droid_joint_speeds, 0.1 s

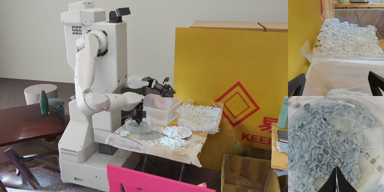R joints -33 -50 83 118 10 -40 51, 273 -52 43, -11 31 -94, 94 33 0, 1. L joints -32 4 3 -127 4 27 -1, 441 247 181, 93 1 -37, 0 -100 -1, 89. Camera 893 -1730 902, -31 89 -34, 94 33 0

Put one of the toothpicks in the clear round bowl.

[-0.02, 0.01, 0.00, -0.04, -0.02, 0.02, 0.01, 1.00, 0.00, 0.00, 0.00, 0.00, 0.00, 0.00, 0.00, 0.01]
